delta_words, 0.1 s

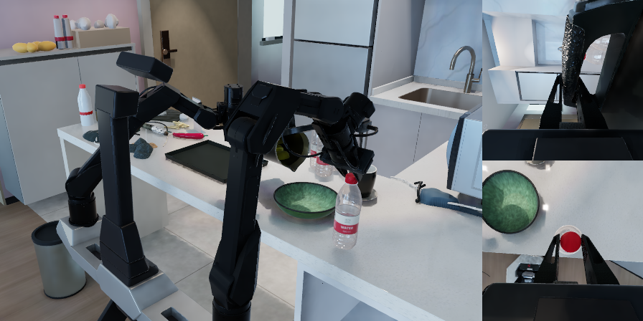R 271 428 932, 40 80 45, 74 1 -67, 30. L 126 376 1323, 89 2 45, 0 100 -5, 17. Camera 644, 0 38 92, 100 0 0

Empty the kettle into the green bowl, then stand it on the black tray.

R tipaway 0 close 30 L right 7 up 5 near 11 tipaway 1 cw 1 close 17
